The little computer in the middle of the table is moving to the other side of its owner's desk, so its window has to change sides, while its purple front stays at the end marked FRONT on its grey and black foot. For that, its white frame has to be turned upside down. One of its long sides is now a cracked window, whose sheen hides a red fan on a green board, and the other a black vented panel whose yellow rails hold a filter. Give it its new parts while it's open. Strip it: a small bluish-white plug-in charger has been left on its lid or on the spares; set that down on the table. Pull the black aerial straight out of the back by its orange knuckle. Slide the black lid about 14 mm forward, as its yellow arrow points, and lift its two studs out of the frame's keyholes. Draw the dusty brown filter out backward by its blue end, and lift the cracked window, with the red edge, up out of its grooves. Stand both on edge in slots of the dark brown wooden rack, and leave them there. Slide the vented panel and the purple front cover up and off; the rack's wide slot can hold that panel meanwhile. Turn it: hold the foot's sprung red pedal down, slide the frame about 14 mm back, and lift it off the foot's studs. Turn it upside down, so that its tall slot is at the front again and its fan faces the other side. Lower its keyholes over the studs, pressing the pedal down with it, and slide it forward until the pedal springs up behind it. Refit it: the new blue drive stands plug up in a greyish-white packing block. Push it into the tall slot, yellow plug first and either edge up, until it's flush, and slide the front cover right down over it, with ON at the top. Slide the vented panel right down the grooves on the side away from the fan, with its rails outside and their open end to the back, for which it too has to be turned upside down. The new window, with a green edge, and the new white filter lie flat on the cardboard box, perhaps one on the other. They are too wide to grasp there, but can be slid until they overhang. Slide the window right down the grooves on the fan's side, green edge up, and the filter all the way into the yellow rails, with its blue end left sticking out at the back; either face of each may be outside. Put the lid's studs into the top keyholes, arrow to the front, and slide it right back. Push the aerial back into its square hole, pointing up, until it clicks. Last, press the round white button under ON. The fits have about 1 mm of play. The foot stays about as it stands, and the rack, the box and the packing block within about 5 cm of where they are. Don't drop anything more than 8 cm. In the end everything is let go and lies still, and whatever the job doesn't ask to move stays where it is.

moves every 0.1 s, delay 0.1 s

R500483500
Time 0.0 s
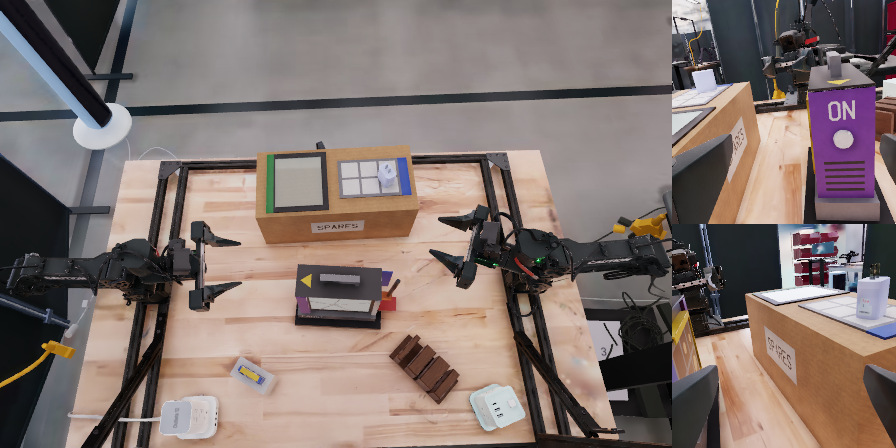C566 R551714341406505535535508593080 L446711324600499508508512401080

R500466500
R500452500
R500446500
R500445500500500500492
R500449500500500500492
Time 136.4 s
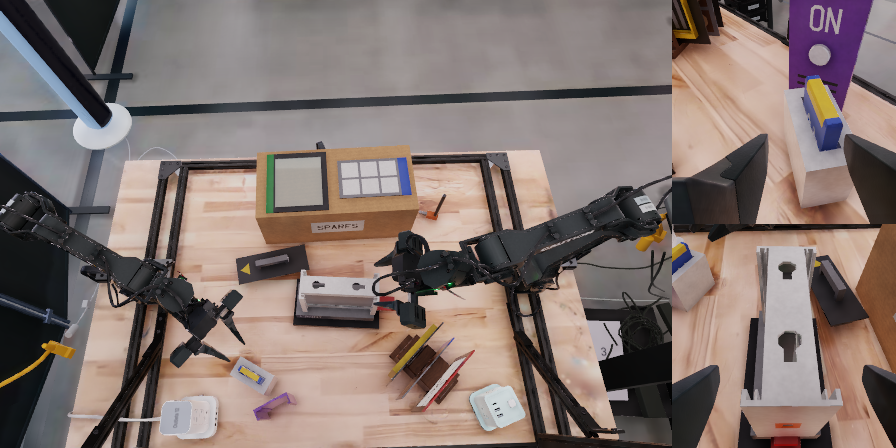C566 R518712312420560504505500600079 L443733281569544443437499423041

R510500500501500505500 L498501496
R509499499500500505500 L498501497500502500500
R508500499500500504500 L498501498
R507500500500501503500 L499500498
R507500500501501503500 L499500497500501499500
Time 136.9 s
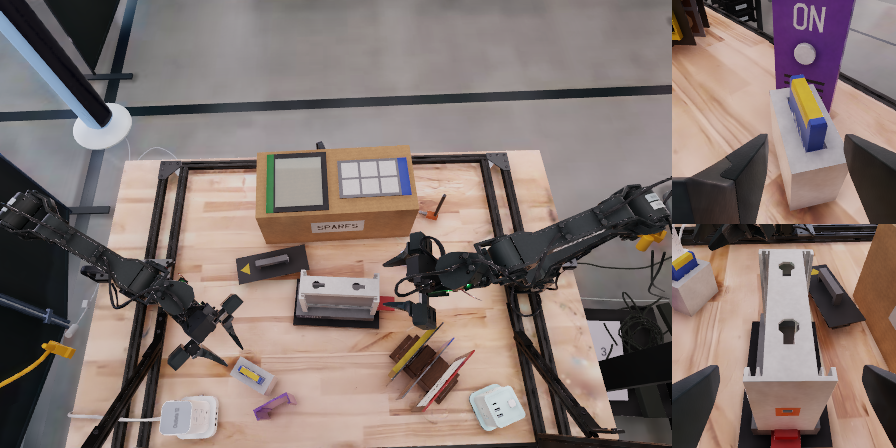C566 R522712312416554505505500600079 L442734279567544440434499425041

R506500500501500503500 L499501498
R506500500500500503500 L499501498500501500500
R505500500
R505501500500500502500 L500500498500502500500
R505501500501500503500 L499500498
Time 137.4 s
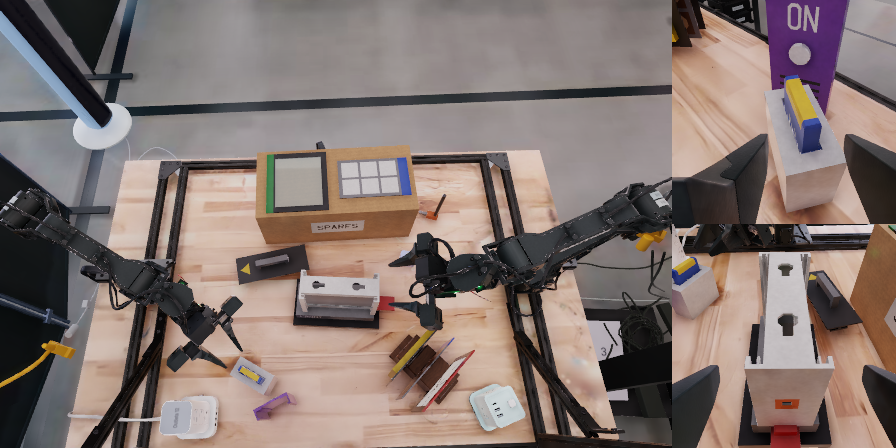C566 R525712311414550505506500600079 L442734278566544439433499426041

R505501500 L499500498
R503500500
R503499500500500502500
R504500500
R505500500500500502500
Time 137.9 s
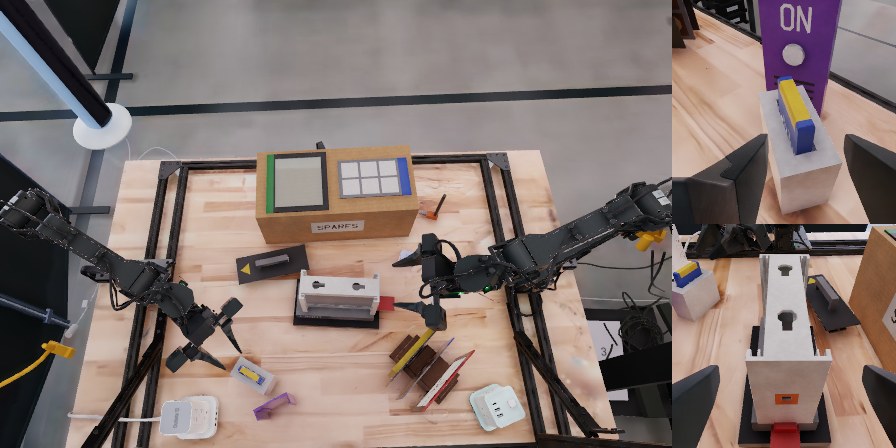C566 R527712311412547505506500600079 L441734277565544438431500427041

R505500500500500503500
R505501500
R504500500501501502500
R502499500
hold
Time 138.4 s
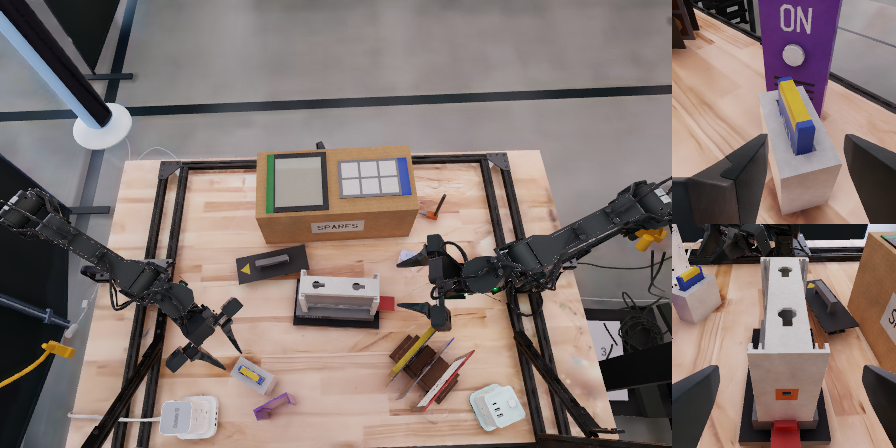C566 R529712311410544506506499600079 L442734277565544438431500427041

hold
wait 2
L506504495
L511508491
L511506491
L509505493
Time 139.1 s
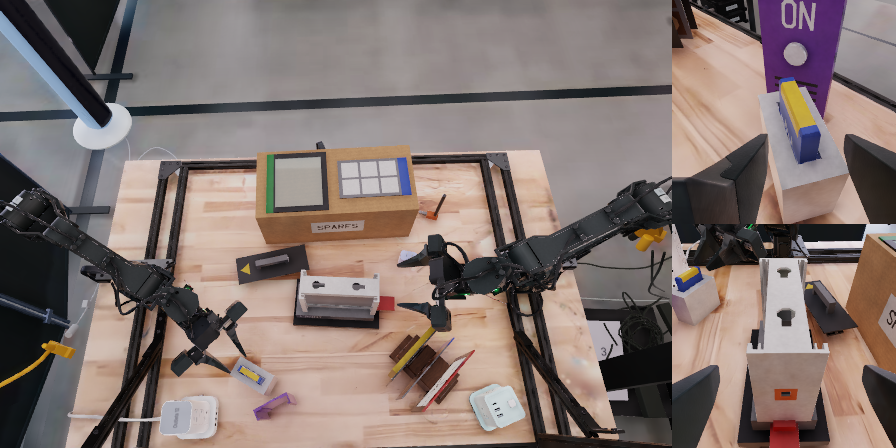C566 R529712311410543506506499600079 L444736276565544438431500427041

L508504493
L507504494
L505502496
L504501497
L504502497
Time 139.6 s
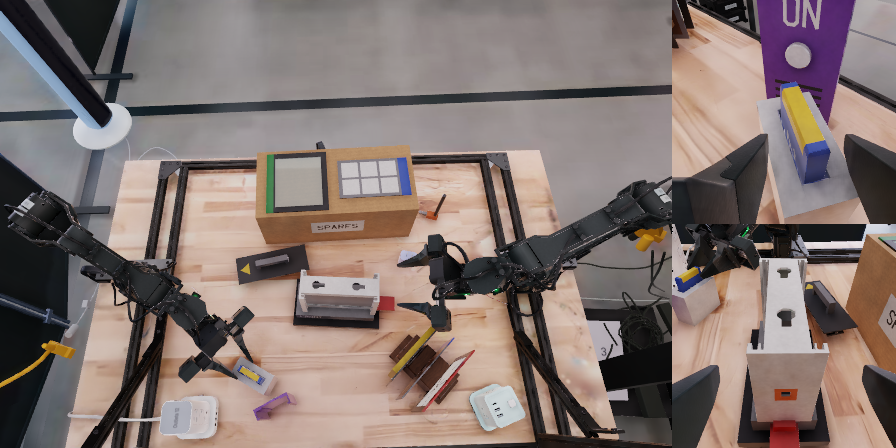C566 R529712311410543506506499600079 L447738273565544438431500427041

L504501496
L504501496
L504501497
L503501497
L502500498
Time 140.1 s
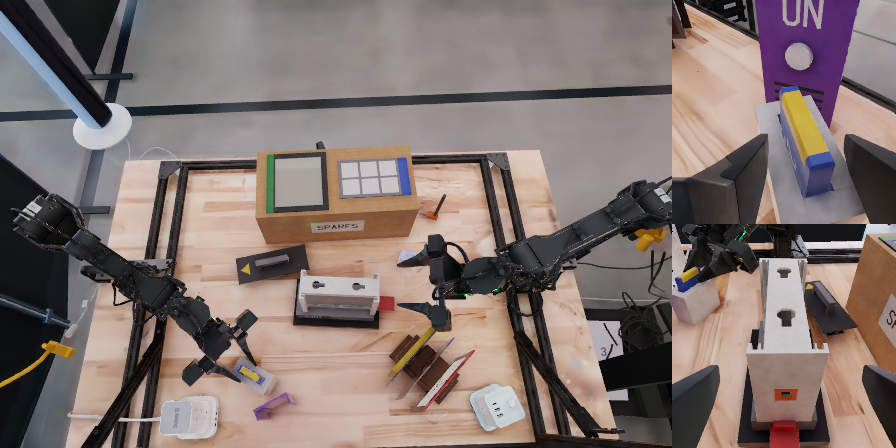C566 R529712311410543506506499600079 L449739271565544438431500427041

hold
hold
hold
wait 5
L500500500500500500460
L500500500500500500460
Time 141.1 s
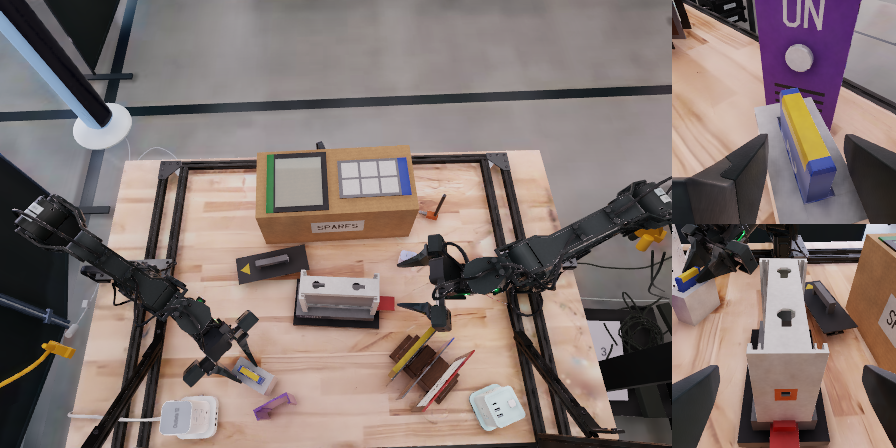C566 R529712311410543506506499600079 L449739271565544438431500427034

L500500500500500500473
L500500500500500500489
L500500500500500500489
L500500500500500500489
L499486500
L499472500
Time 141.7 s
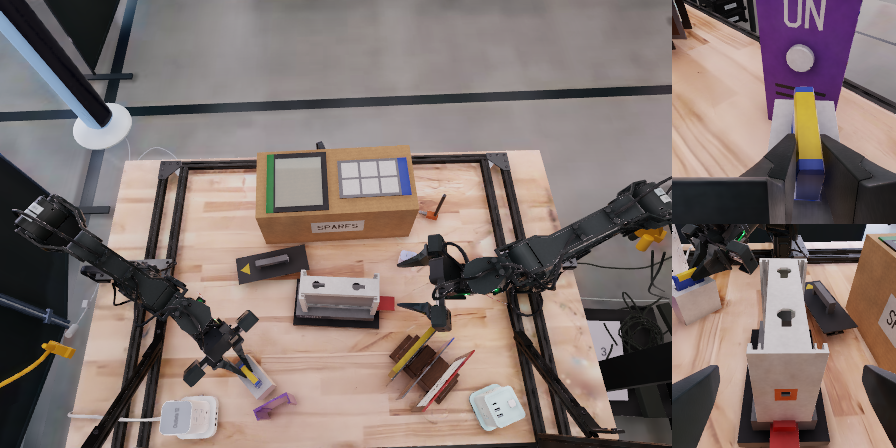C566 R529712311410543506506499600079 L449738271566544438432500427012

L500465501
L499464501
L498466504500499501490
L497468508499497503490
L494479519499493509490
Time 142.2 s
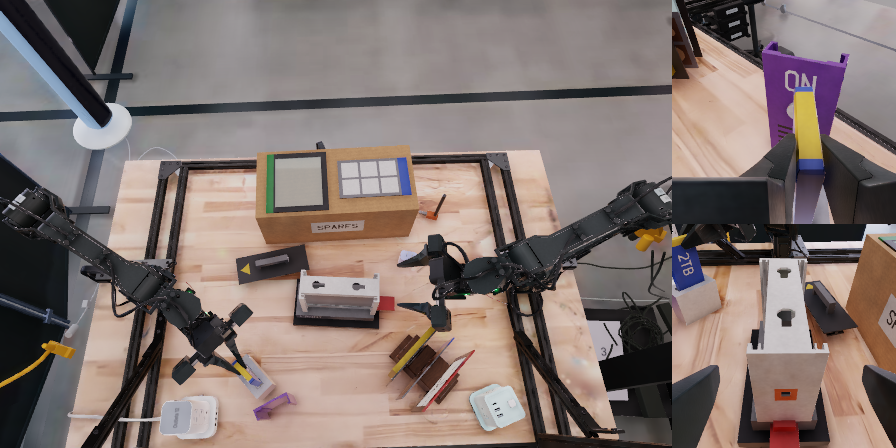C566 R529712311410543506506499600079 L449722272566545439432499426011

L491490527498490513490
L490500531498489515490
L490503532498488515490
L490505532498488515490
L490507532498488515490
